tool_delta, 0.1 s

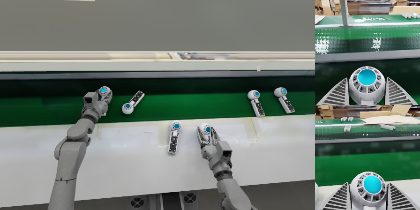R 297 684 190, 2 48 88, 100 1 -3, 66. L -266 714 412, 2 47 88, 100 0 -2, 65. Camera 758, 6 90 43, 100 -7 0

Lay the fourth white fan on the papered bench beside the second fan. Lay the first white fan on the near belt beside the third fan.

R493492504500501499460 L496495507500501500460
